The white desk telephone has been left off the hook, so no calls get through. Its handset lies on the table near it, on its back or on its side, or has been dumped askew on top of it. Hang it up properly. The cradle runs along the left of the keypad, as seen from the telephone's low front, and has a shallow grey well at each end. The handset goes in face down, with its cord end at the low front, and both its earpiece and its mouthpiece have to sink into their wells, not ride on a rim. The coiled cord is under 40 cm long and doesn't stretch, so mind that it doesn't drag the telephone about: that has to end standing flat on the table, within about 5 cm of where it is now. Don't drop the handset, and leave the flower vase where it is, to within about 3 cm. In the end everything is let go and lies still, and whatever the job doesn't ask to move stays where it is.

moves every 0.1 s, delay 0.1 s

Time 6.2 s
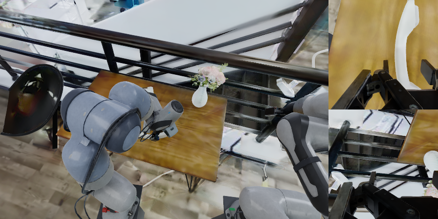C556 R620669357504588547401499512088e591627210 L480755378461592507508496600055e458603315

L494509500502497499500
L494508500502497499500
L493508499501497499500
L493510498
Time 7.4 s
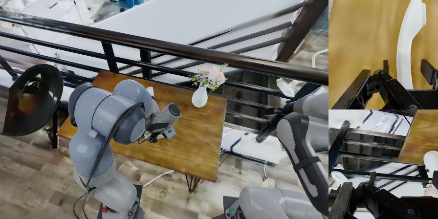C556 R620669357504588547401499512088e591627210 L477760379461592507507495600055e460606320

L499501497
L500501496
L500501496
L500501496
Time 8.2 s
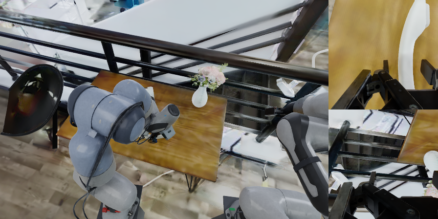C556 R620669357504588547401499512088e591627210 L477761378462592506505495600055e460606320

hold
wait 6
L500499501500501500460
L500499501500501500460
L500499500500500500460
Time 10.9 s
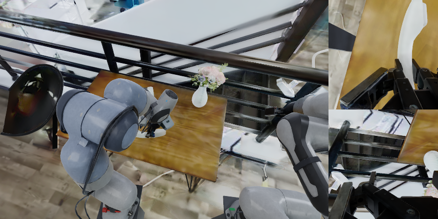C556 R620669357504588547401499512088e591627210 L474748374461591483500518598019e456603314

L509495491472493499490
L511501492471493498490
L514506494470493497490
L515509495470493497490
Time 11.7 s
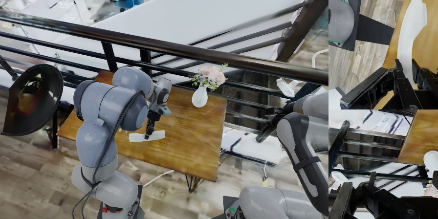C556 R620669357504588547401499512088e591627210 L474744368468572438491563577019e461612332

L528520502470492494490
L531522504469493494490
L533524505475494495490
L533524506481495496490
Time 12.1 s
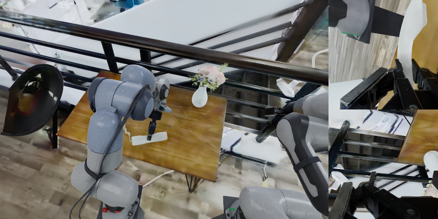C556 R620669357504588547401499512088e591627210 L479748367475553419490582556019e464624347

L531521505486496496490
L528515503489497497490
L524510502491497497490
L520506501493497497490
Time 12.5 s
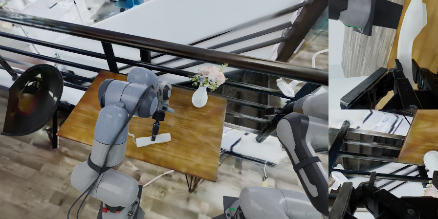C556 R620669357504588547401499512088e591627210 L483754369477547415490586550019e467633355

L518506500494497498490
L518506499494497498490
L519508499494497498490
L520509498494498498490
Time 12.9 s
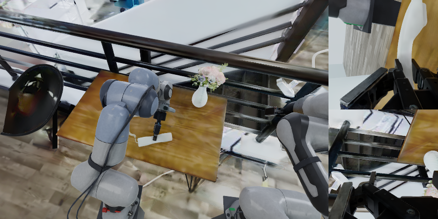C556 R620669357504588547401499512088e591627210 L485755370478546414490587549019e467635356

L518508498494498499490
L516507497494498499490
L514505497494497499490
L513504497495497499490
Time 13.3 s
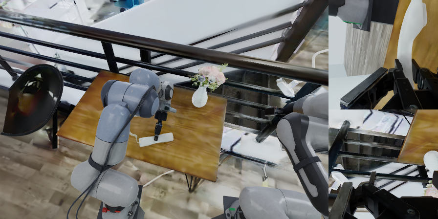C556 R620669357504588547401499512088e591627210 L487756370478546414491587549019e468637357

L512504497495497499490
L512504497495497499490
L510504497495498500490
L507505498497499500490
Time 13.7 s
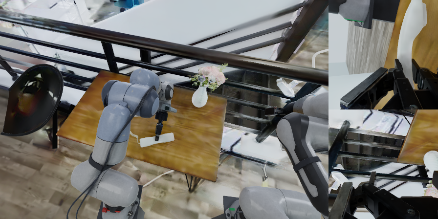C556 R620669357504588547401499512088e591627210 L488756369479544413491588547019e468638357

L505504499
L502501500
hold
hold
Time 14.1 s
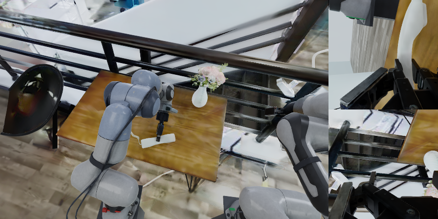C556 R620669357504588547401499512088e591627210 L490757369480541411491589544019e469641359

hold
hold
L500499500501500501527
L500499500501500501527
L500499500501500500527
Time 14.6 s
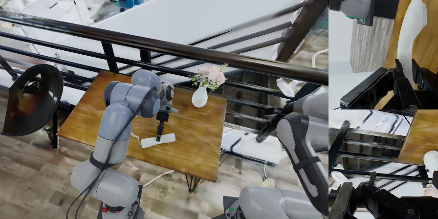C556 R620669357504588547401499512088e591627210 L490757369480542411491589544023e469641359

L500499500501500500519
L499499500501500500507
hold
hold
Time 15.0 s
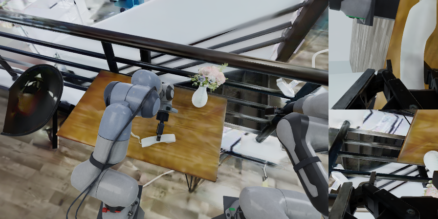C556 R620669357504588547401499512088e591627210 L490757369480542411490589544046e469641359

hold
hold
L499501498
L499501498
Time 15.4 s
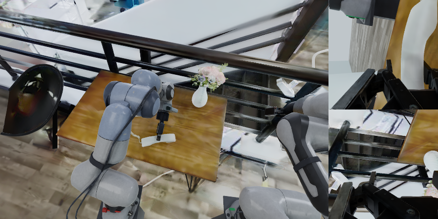C556 R620669357504588547401499512088e591627210 L490757370480542412490589545045e469640359

L499501498
L502498512
L505495527
L507493539
L507481540504500500500
L505472535507500501500
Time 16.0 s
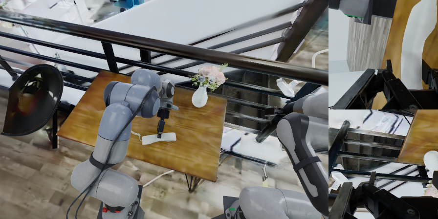C556 R620669357504588547401499512088e591627210 L492755375481545413491588547045e468640359

L501472523514500503500
L497471512519499504500
L493473502525499504500
L489475493527500505500
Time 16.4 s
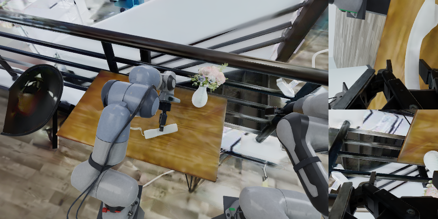C556 R620669357504588547401499512088e591627210 L495749383483557419489580559045e467634355

L484477485528501506500
L483479482528501506500
L483483482528501506500
L483486482528501506500
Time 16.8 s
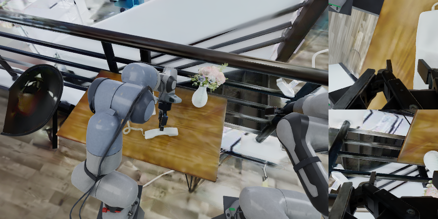C556 R620669357504588547401499512088e591627210 L494742380483578440485558580045e463616337

L483488484529500506500
L484489486529500506500
L486490488528500506500
L488490490528500506500
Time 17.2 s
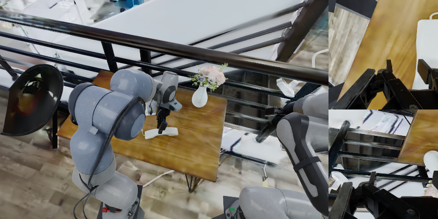C556 R620669357504588547401499512088e591627210 L492740377481590461481536591045e459606321

L491492494521501505500
L493493497521501505500
L494494501523501505500
L496495504518501505500
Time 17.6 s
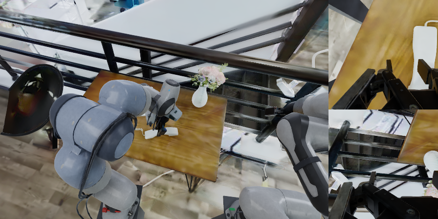C556 R620669357504588547401499512088e591627210 L490739374477596484478511597045e453601307

L498495502512502503500
L498494504506502502500
L498495507504502502500
L498495508503502502500
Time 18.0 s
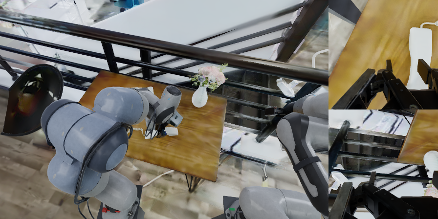C556 R620669357504588547401499512088e591627210 L489738372477597492478503597045e451600302

L498496509503502502500
L499496507502502502500
L500496506
L501497504
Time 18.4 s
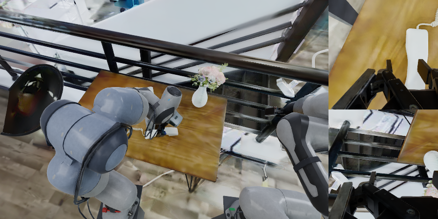C556 R620669357504588547401499512088e591627210 L489738374475597494479500598045e451600302

L501497503
L501498502
hold
hold
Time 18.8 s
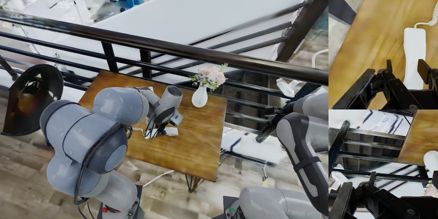C556 R620669357504588547401499512088e591627210 L489737374475597496480499598045e451600301

hold
hold
hold
hold
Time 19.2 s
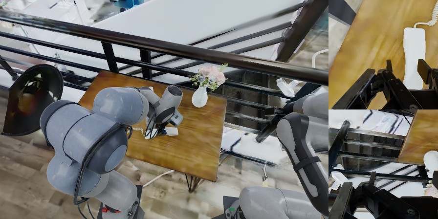C556 R620669357504588547401499512088e591627210 L489737375475597495480500598045e451600301

hold
hold
hold
hold
L502512511499502500524
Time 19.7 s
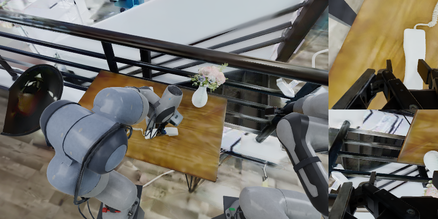C556 R620669357504588547401499512088e591627210 L489737374475597495480500598045e451600302

L503522522499504500524
L505532531499506500523
L505543530498507499511
L504547525498506498500
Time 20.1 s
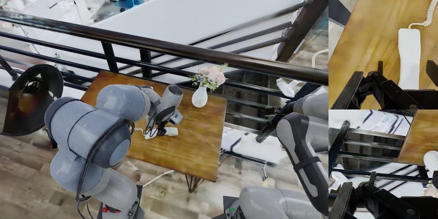C556 R620669357504588547401499512088e591627210 L489741380473596496483499599069e454601307

L501546519498505498500
L500539515498504498500
L499531512499504498500
L500524510500503498500
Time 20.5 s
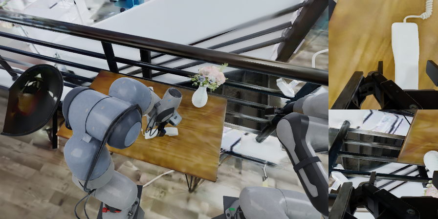C556 R620669357504588547401499512088e591627210 L489751383473596495485501599069e458604317

L499519508500503498500
L499516506
L499515505
L499516505
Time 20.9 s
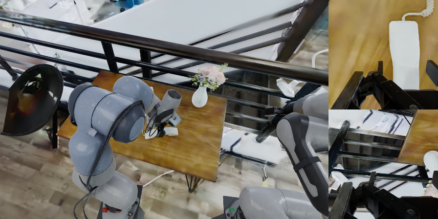C556 R620669357504588547401499512088e591627210 L488756384473596495486502599069e460606322

L499516504
L499516504
L499513504
L500510504
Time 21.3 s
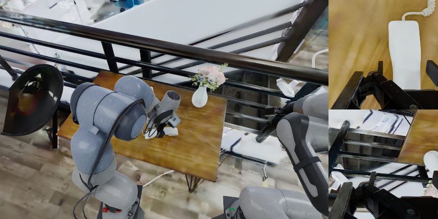C556 R620669357504588547401499512088e591627210 L487758384473596495487502599069e460607323

L500508504
L501507504
L501507504
L500506503
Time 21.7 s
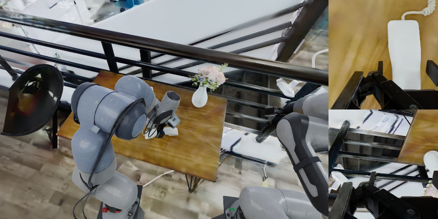C556 R620669357504588547401499512088e591627210 L488759385474596495487502599069e460607324

L500505501
L501503500
hold
hold
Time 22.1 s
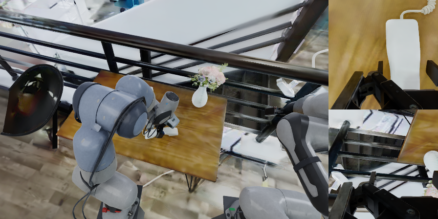C556 R620669357504588547401499512088e591627210 L487761385475597495487502599069e461608325

L501498500
L501498500
L501498499
L500498499
hold
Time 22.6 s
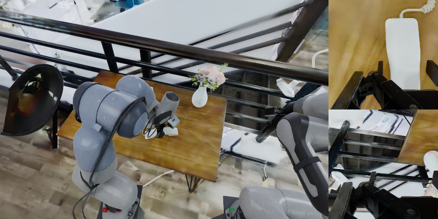C556 R620669357504588547401499512088e591627210 L488761385475597495488502599069e461608325

hold
hold
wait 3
L500498499500500500460
L500498499500500500460
